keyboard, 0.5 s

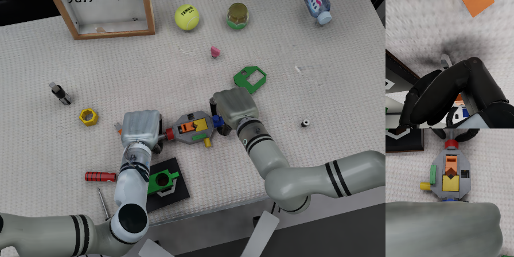R 65 756 275, -47 87 -15, -29 0 96, 28, tips -16 97 110, -32 121 134, -29 87 77, -41 86 60, -60 81 54. L -77 759 233, 50 86 0, -3 1 100, 21, tips 16 95 109, 41 113 137, 36 84 80, 49 85 63, 64 81 53. Camera 770, 0 95 32, 100 0 0

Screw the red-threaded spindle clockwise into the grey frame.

R> x28 L> a2 f1 s1 k17 q4 l4 z6
